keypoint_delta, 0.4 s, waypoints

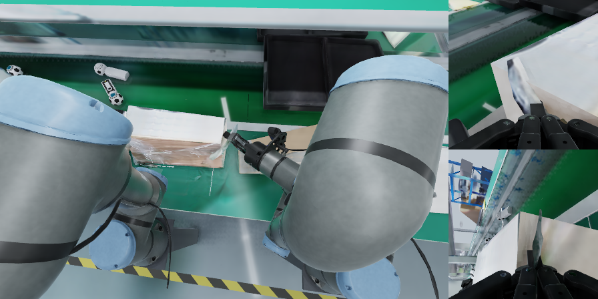R -28 605 293, -68 33 66, 38 92 -6, 0. L -393 603 332, 63 48 61, 67 7 -74, 0. Camera 758, -6 93 37, 100 6 0

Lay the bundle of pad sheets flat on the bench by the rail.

R499498497497496499497497499 L503501497502498499502499499
